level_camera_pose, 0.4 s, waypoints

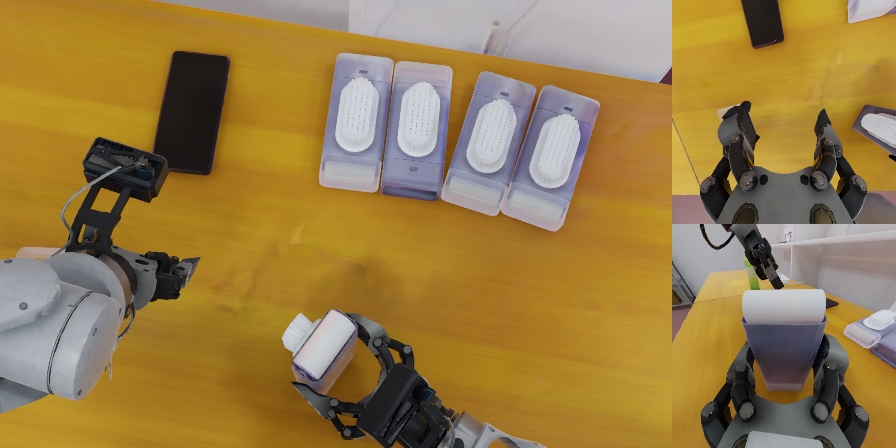R -14 777 129, -80 0 60, 60 0 80, 82. L -192 744 225, 9 86 50, 96 6 -28, 81. Camera 882, 0 95 33, 100 0 0
R497694282420500560560500580082 L452686306509586550596506472081

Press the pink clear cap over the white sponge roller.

R497694282420500560560500580041 L434694307506578563598505483091
